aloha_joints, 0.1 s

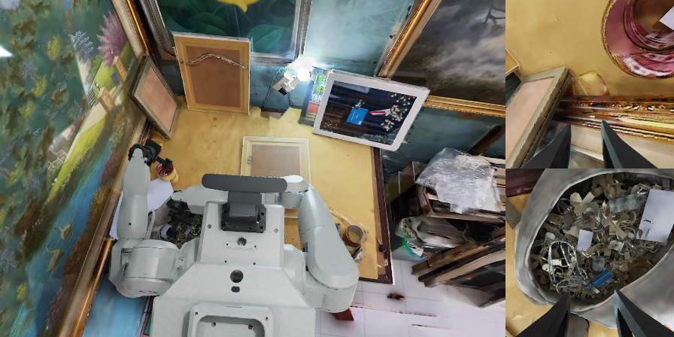R joints -55 1 95 96 35 -24 87, 276 275 117, 0 5 -100, 27 96 5, 38. L joints 0 29 11 -105 -72 -29 71, 572 461 175, 57 7 -82, -74 48 -47, 27. Camera -123 -29 1325, 49 3 -87, 7 -100 1
[0.006, 0.511, 0.192, -1.840, -1.257, -0.498, 1.243, 0.30, -0.964, 0.012, 1.656, 1.676, 0.607, -0.427, 1.516, 0.42]

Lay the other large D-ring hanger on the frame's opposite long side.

[0.006, 0.511, 0.192, -1.840, -1.257, -0.498, 1.243, 0.31, -0.958, 0.037, 1.668, 1.637, 0.610, -0.451, 1.512, 0.43]
